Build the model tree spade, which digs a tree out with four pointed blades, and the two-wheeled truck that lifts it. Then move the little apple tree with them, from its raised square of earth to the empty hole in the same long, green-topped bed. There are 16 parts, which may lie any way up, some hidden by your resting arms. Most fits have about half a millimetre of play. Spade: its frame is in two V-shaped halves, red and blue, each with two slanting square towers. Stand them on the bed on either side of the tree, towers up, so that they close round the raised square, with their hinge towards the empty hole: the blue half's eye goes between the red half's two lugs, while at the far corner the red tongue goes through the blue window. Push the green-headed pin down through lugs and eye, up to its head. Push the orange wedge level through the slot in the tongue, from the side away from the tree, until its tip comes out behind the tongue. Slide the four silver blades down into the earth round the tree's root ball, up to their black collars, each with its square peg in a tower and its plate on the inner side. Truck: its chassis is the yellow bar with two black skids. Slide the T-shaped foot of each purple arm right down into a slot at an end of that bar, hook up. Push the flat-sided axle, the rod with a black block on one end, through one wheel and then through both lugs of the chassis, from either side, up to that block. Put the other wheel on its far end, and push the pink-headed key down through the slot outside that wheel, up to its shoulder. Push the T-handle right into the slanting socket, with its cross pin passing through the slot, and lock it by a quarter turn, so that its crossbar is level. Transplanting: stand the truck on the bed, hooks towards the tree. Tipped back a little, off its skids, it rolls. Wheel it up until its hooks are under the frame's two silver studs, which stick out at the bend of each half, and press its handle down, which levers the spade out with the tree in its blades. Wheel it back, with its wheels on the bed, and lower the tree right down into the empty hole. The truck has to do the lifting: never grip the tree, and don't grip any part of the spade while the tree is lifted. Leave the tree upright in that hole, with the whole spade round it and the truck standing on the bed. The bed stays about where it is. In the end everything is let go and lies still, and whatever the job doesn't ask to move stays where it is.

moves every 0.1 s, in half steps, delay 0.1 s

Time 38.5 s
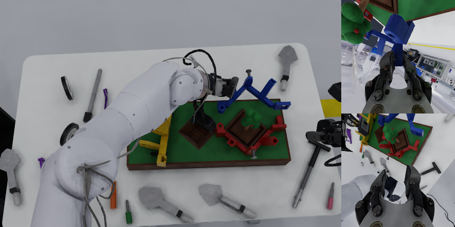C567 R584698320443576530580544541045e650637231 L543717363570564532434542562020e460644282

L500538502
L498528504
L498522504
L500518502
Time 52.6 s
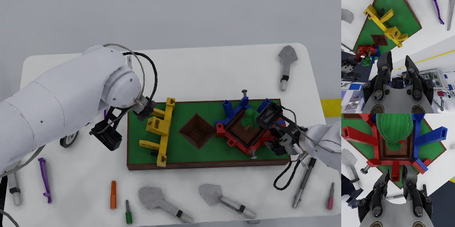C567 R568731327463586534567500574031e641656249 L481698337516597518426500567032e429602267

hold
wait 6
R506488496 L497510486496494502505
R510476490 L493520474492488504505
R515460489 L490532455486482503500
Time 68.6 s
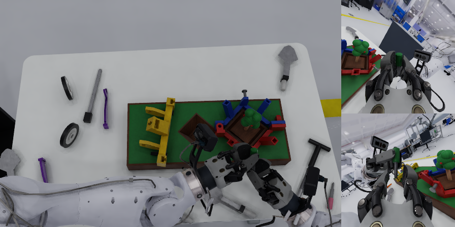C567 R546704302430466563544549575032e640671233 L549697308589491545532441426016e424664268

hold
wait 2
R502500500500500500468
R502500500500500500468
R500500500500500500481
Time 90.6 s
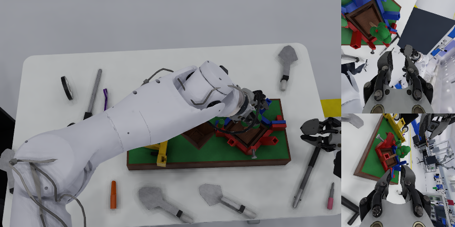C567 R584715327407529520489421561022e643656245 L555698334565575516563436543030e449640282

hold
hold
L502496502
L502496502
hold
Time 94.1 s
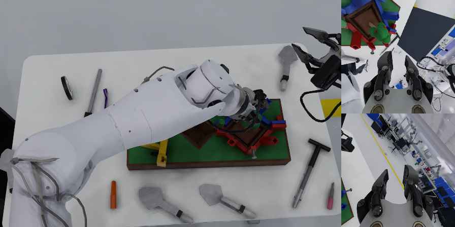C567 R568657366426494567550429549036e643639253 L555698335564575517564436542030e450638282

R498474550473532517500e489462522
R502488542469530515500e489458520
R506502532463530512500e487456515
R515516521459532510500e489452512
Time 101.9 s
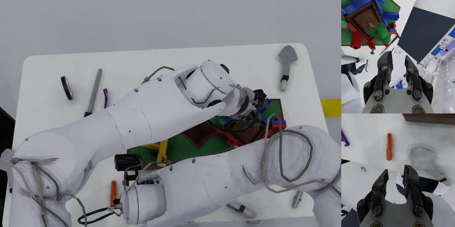C567 R469738285472594517596526513036e553637286 L555698335564575517564436542030e450638282

R464518498508504496500
R472516499506504496500
R478514501504502496500
R486508499
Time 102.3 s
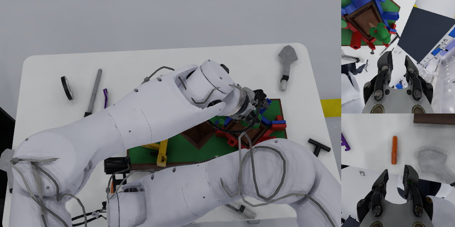C567 R462741284475594523597523512036e545640282 L555698335564575517564436542030e450638282

R494510504
R494512504502502500500
R494514504
R494514504
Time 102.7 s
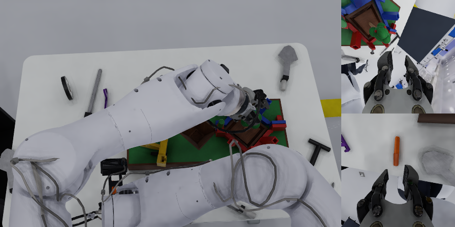C567 R460743284475594523597522512036e543642281 L555698335564575517564436542030e450638282

R494514506
R494512504
R498506502
hold
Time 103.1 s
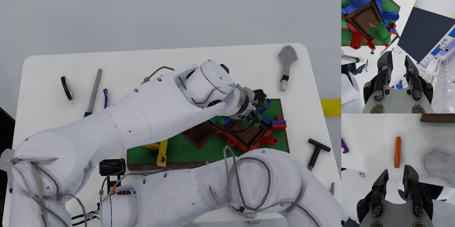C567 R459745285475594523597522511036e541643280 L555698335564575517564436542030e449638282

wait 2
R502496504496500498500 L478500499498494502500
R502492506490500498500 L456502500496490504500
R501486512484502499500 L436502501494488506500
R503482514480502499500 L430500499492486508500
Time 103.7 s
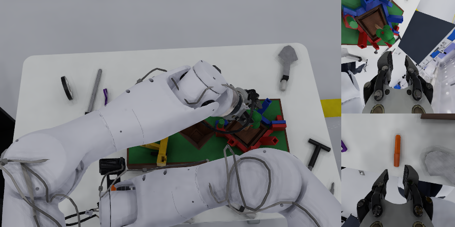C567 R459744284477596517597522511036e541643280 L549698335562576518563438547030e445638282

R503482518482502499500 L432498499492486508500
R499488516486502499500 L434498499492486508500e459472488
R499496514486502499500 L430500499492486508500e461466486
R499500512486500499500 L424502500494486510500
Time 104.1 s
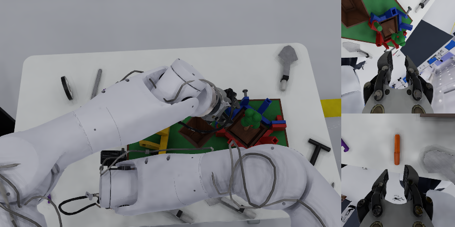C567 R460742286477597504597522507036e542641281 L535698334556581519560445558030e436635279

R498508510494500500500 L424504498494486510500
R496516504 L428502499492486510500
R496520498498500500500 L428502499492486510500e469466482
R498512500 L428500501494486508500e469460481
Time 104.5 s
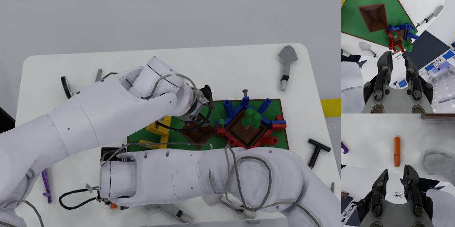C567 R459744287477597500597523506036e541642280 L520698334548585519557453567030e428631276

R500504502 L422502502494484510500
L424502500492484510500
L426502498492486510500
L426502498494486508500e477468479
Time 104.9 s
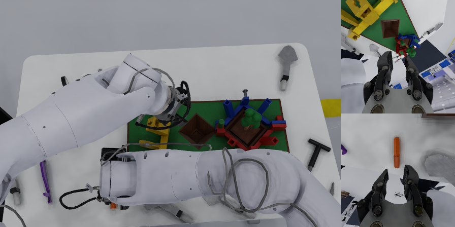C567 R459745287477597499597523505036e541643280 L505699334541589519552460576030e422625272

L426502498492484508500e481462479
L426502500492486510500
Re506508502 L434502501494488510500
Re506510502 L444502501496488506500
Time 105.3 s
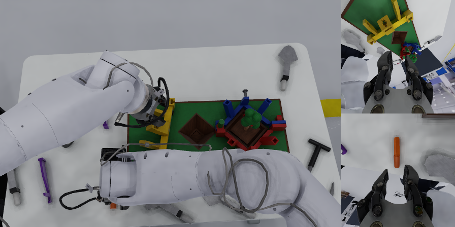C567 R459745287478597500597522506036e541643280 L491699334534592517546468583030e418620268

L456500500496490504500e497470488
L470500499496494504500e506464492
L474500501498496506500
L476500501498496504500
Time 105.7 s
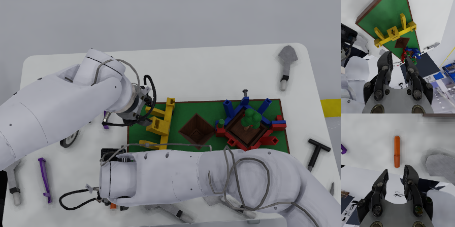C567 R459745287477597499597523506036e541644280 L483699334530594517542471586030e417616266

L478500501498496502500
L480500503498494502500e508474494
L480502501e514466497
L478500501500498504500
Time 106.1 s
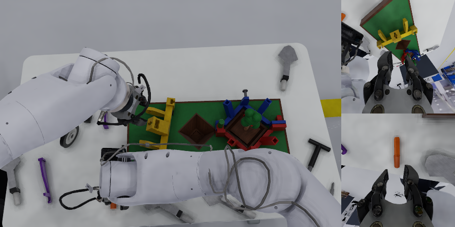C567 R459745287477597499597523506036e541644280 L480699333529594516539473588030e417613265

L478500501500496504500
L488500499
L492500498e510484498
L496502498e510484500
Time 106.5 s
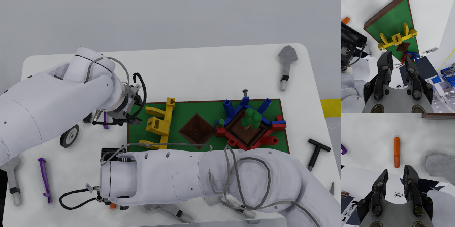C567 R459745287477597499597523506036e541644280 L477699334527595516538474589030e418610265

hold
hold
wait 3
R500506500
R498512500
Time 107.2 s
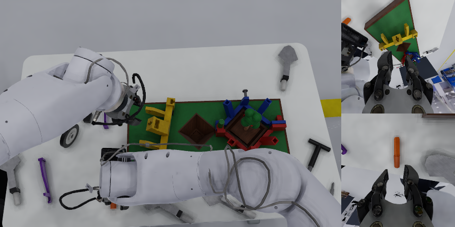C567 R459745287477597500597523505036e541644280 L476699334527595516538474589030e419609264

R498512500
R496512496
R496514498
R498512496
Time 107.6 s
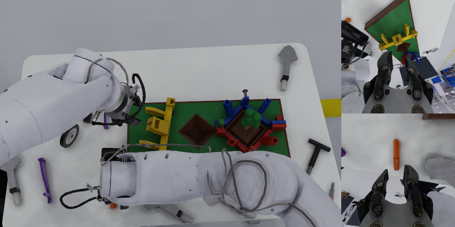C567 R459747288477597500597523505036e541646279 L476699334527595516538474589030e419609264

R498512496
R496514496
R496512496
R496512498
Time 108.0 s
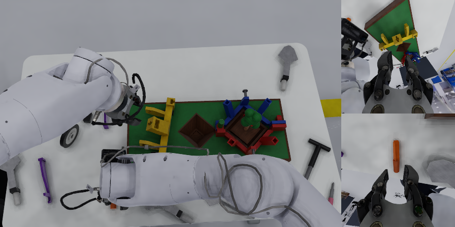C567 R458750287477597500597523505036e540648278 L476699334527595516538474589030e419609264

R496514498
R496512494
R496506494e502514498 Le502500502
R496506496
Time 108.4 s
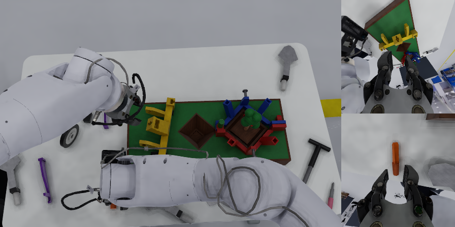C567 R458752288478597500597522506036e540651277 L476699334527595516538474589030e419609264

R496506496e504514498 Le502500502
R496508496
R496506494e502514498 Le502500502
R498504498
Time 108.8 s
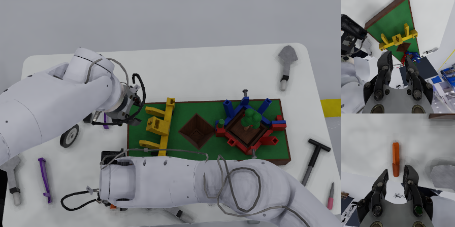C567 R457753287478597500597522506036e540654277 L476699334527595516538474589030e419608264

R498502496e504510498 Le502500502
R498508500
R498506496e500512496 Le500502502
R496508496
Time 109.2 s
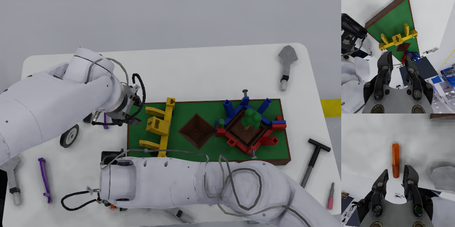C567 R457754288478597500597522505036e540656276 L476699334527595516538474589030e419608264

R496506496e500510496 Le500502502
R496506496
R500500500
R500500500
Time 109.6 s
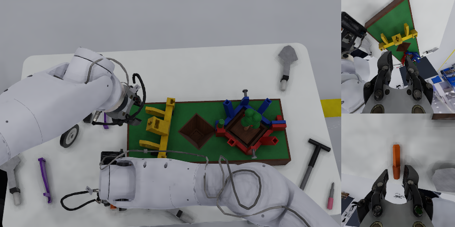C567 R457755288477597500597523505036e540658275 L476699334527595516538474589030e419608264

hold
hold
hold
R504478500
R510456498
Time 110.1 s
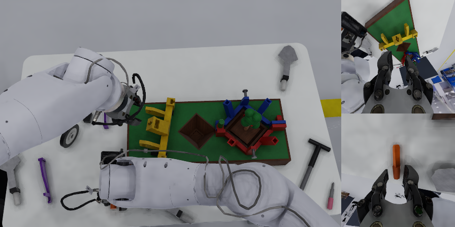C567 R457754288478597499597522505036e541657276 L476699334527595516538474589030e419608264

R510444500
R508444500
R504464500
R500486500e502482506
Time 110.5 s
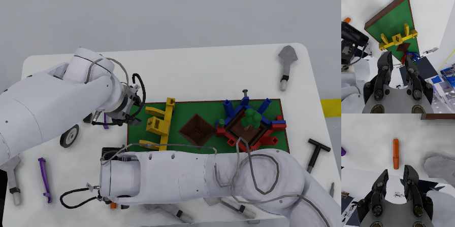C567 R459745288478597500597522505036e545652280 L476699334527595516538474589030e419608264

Re496488502
hold
R498498496
R498498496
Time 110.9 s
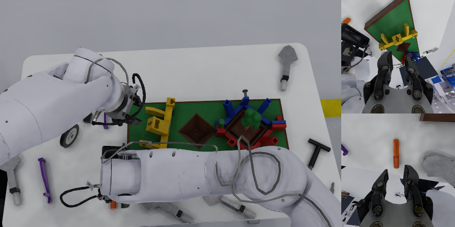C567 R460744288478597500597522505036e545650281 L476699334527595516538474589030e419608264

hold
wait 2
R500496494506500500500
R500494490512500501500
R503488480520500503500
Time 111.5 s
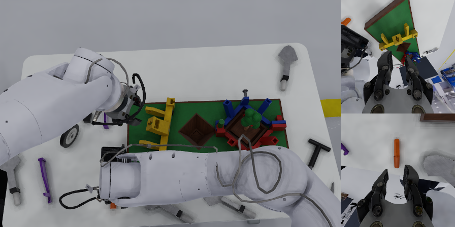C567 R459743287477597503597522506036e546650281 L476699334527595516538474589030e419608264

R505486476526500503500e506488506
R501494472522498501500e490480500
R503502488524498499500
R500510494514500501500
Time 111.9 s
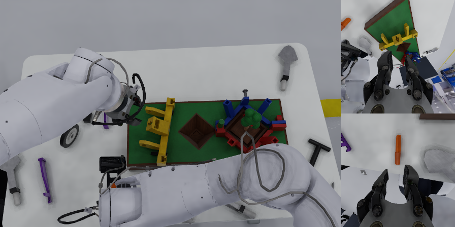C567 R460741284476595521597522510036e546649282 L476699334527595516538474589030e419608264

R498516492e484490493
R498516502e482484493
R499512512
R502508508
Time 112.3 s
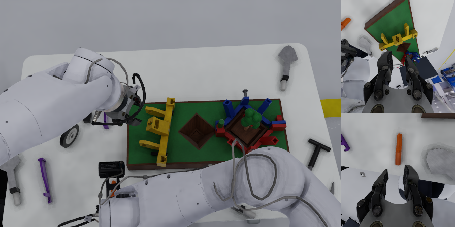C567 R459744283476594524597522511036e544648280 L476699334527595516538474589030e419608264

R500504502
hold
hold
hold
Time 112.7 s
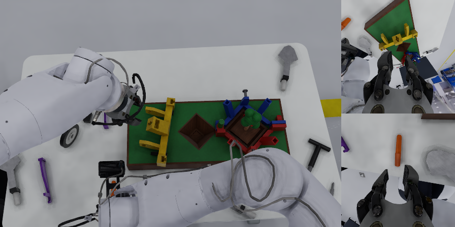C567 R459745284476594524597522511036e543648280 L476699334527595516538474589030e419608264

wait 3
R500506504
R500510506
R500510504
R498512502500498500500
R498514504
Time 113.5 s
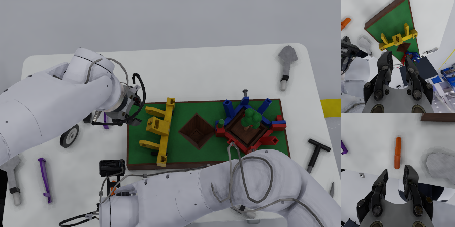C567 R459746285476594524597522511036e543649280 L476699334527595516538474589030e419608264

R500512504
R498510504
R496512502
R498512502
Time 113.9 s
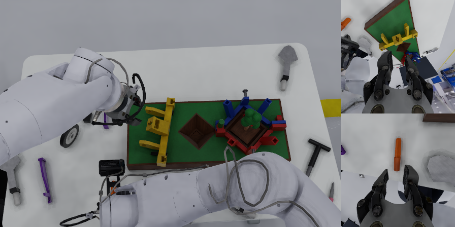C567 R458749285475594524597522512036e542650279 L476699334527595516538474589030e419608264

R498512502
R498512502
R498510502
R498512502
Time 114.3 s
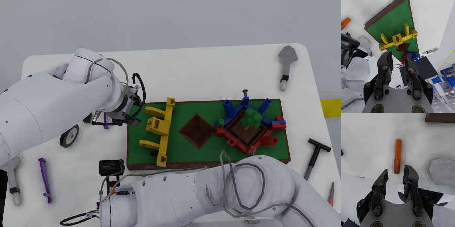C567 R458751286476594524597522512036e541651278 L476699334527595516538474589030e419608264

R496514502
R498512502
R500506500e502512498 Le502500502
R498506502
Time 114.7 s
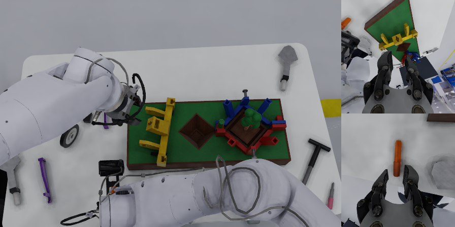C567 R457753286476594524597522512036e540653277 L476699334527595516538474589030e419608264

R496510502
R498508502e502514496 Le502500502
R500506500
hold
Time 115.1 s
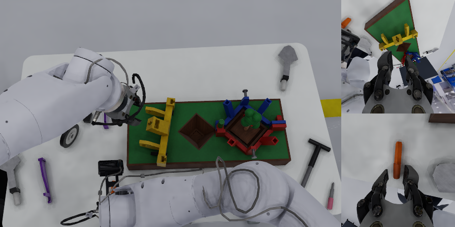C567 R457755287476594524597522512036e540655276 L476700334527595516538474589030e419608264

hold
R500500500
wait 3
R500500500500500500463
R500500500500500500463
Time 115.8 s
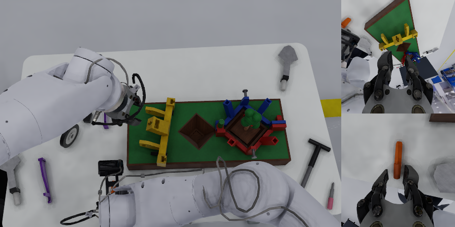C567 R456755287475594524597522512030e540656276 L476699334527595516538474589030e419608264

R500500500500500500477
R500500500500500500484
R500500500500500500484
R500500500500500500484
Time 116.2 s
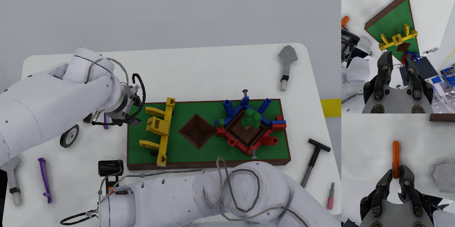C567 R456755287475594524597522512017e540655276 L476699334527595516538474589030e419608264

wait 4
R500484500
R500470500
R498460502
R498460502
R498476502
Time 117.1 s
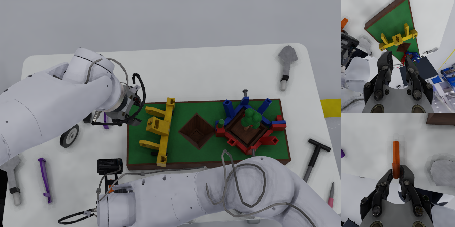C567 R457749287476594524597522512017e541653278 L476699334527595516538474589030e419608264

R498492500
hold
hold
R506488502502498500490
R512476505504494498490
